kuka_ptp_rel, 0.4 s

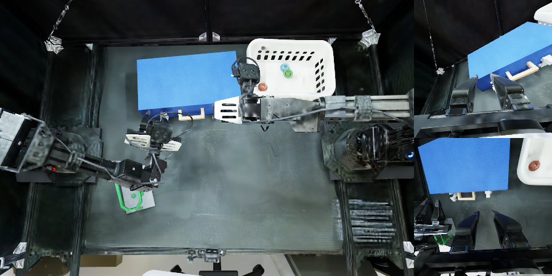R joints -7 0 15 -18 55 92, 91 -52 167, 29 30 -91, 7 -95 -30, 28. L joints -19 13 33 63 89 -116, 100 164 139, 95 2 -32, -11 -92 -38, 30. Camera -136 -5 860, 22 2 -98, -1 -100 -2

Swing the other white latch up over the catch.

R: PTP_REL {A1 4.00, A2 -8.16, A3 3.67, A4 -2.60, A5 -0.70, A6 5.02}
R: GRIP(28.2)
L: PTP_REL {A1 -0.74, A2 3.03, A3 -2.02, A4 -4.11, A5 -1.57, A6 -7.92}
L: GRIP(29.7)
